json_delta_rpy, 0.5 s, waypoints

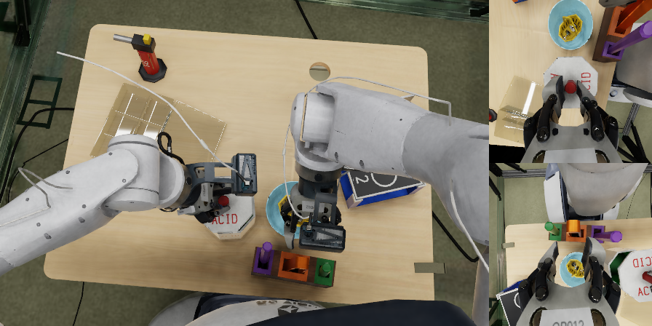R 251 -50 151, -69 1 -73, 4 100 -3, 45. L 316 103 140, 6 -52 -85, -99 -13 1, 21. Camera 125 50 1030, 29 2 -96, 8 -100 0

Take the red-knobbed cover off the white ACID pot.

{"right": {"position": {"x": 6.0, "y": 34.8, "z": 42.1}, "rotation": {"roll": 1.0, "pitch": -4.5, "yaw": -1.7}, "grip": 0.31}, "left": {"position": {"x": 6.2, "y": 76.4, "z": 15.3}, "rotation": {"roll": 0.3, "pitch": -0.5, "yaw": -0.2}, "grip": 0.00}}
